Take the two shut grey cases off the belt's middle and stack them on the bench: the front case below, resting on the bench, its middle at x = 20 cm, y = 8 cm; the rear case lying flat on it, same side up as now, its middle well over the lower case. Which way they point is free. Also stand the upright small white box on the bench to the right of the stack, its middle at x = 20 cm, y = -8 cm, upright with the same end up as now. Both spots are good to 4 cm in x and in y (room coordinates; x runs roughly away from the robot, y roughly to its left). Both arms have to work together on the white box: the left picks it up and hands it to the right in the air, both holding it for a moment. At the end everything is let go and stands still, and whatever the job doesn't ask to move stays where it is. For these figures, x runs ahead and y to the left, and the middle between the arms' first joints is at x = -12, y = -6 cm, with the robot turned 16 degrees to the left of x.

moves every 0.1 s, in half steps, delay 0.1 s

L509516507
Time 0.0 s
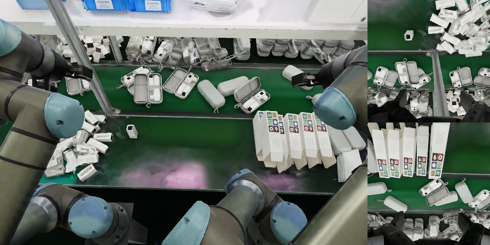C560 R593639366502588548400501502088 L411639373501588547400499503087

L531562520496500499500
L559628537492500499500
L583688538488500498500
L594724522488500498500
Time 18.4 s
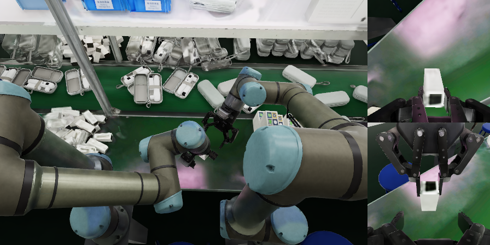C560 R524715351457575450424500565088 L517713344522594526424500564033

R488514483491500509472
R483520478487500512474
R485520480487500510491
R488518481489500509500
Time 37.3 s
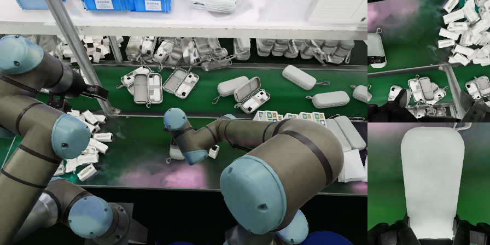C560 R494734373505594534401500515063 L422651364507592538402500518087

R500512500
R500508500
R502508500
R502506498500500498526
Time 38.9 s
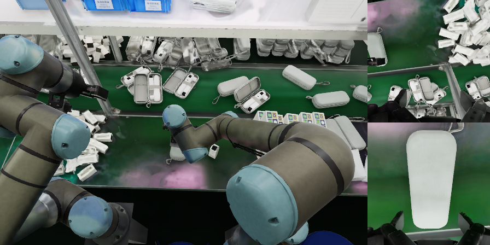C560 R494726373505594534401500515088 L422651364507592538402500518087

R500472500
R500484500
R500496502
hold
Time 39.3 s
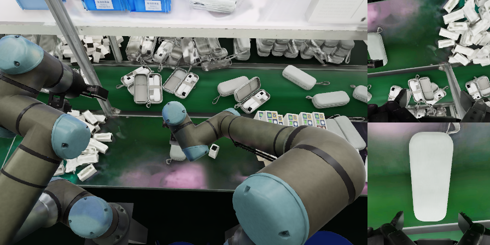C560 R494723373505594534401500515088 L422651364507592538402500518087

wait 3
R506500517500506500500
R526500565500526498500
R561502629501552496500
R600504685505576493500
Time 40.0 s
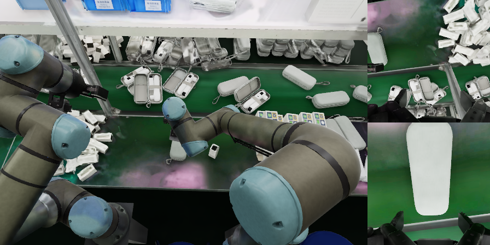C560 R498723384511594533405501530088 L422651364507592538402500518087

R638510712507588493500
R667514719511594491500
R685516702511592491500
R682518669513584488500
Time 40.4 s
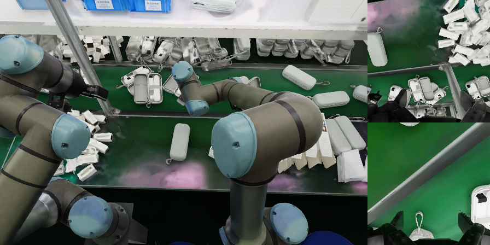C560 R526724423534591526436502577088 L422651364507592538402500518087

R657516627511568491500
R604514576507544493500
R548508532502518498500
R513504504
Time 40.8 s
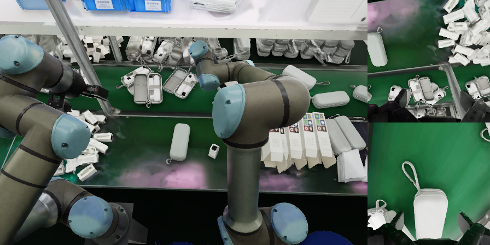C560 R548727440545588517464500593088 L422651364507592538402500518087

hold
hold
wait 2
R504510503
R509520505
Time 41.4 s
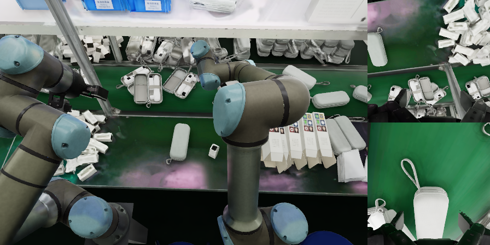C560 R548727440544588517464500593088 L422651364507592538402500518087

R513530506
R513528504500502500500
R513528504
R513530504
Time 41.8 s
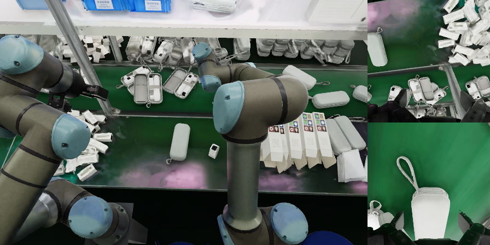C560 R550732441545588517465500594088 L422651364507592538402500518087

R515532504
R515532504
R515530504
R515530504
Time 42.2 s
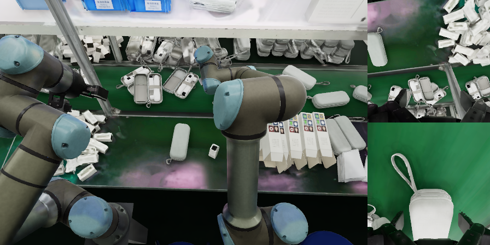C560 R553737442545588517465500594088 L422651364507592538402500518087

R510522503
R506514501
R502508502
R502508502
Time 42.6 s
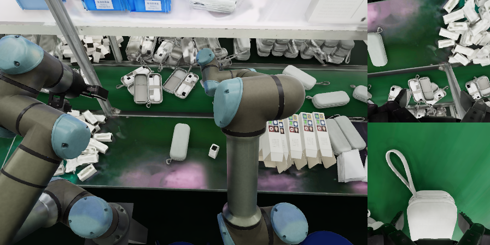C560 R554740443545588517465500594088 L422651364507592538402500518087

R502506500500500500460
R500502500500500500460
R500502500500500500460
R500502500500500500460
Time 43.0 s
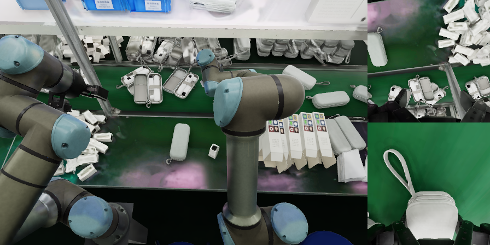C560 R555740443545588517465500594062 L422651364507592538402500518087

R500502500500500500460
R500502500500500500460
R500502500500500500460
hold
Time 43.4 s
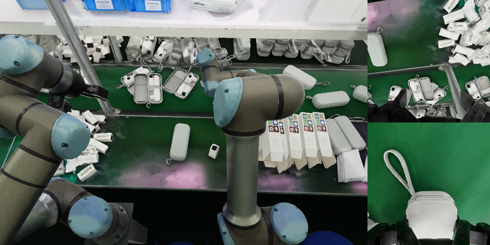C560 R555741443545588517465500594062 L422651364507592538402500518087

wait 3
R494490501
R488478503
R482470504
R481464506
R483466506
R483464506
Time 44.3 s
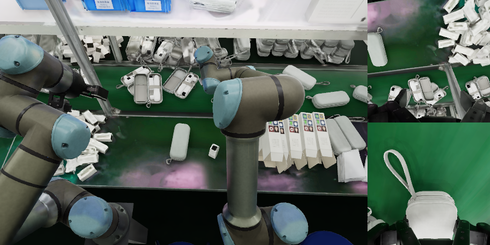C560 R552736443544588517465500594062 L422651364507592538402500518087

R483466506
R481464506
R489476505
R494486503
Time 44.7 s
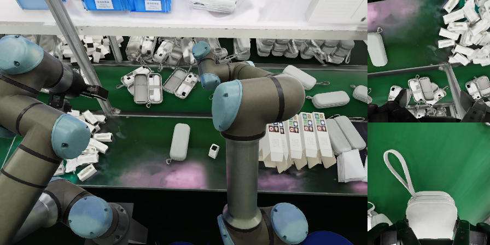C560 R549731444544588517465500594062 L422651364507592538402500518087

R498494500
R498494500
R498494500
R498494500
R500496500
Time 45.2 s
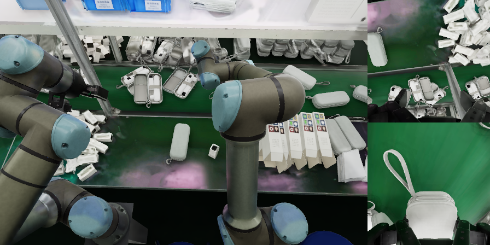C560 R549731444545588517465500594062 L422651364507592538402500518087

hold
R485496490500496500490
R441484461498482500490
R385470416498464500490
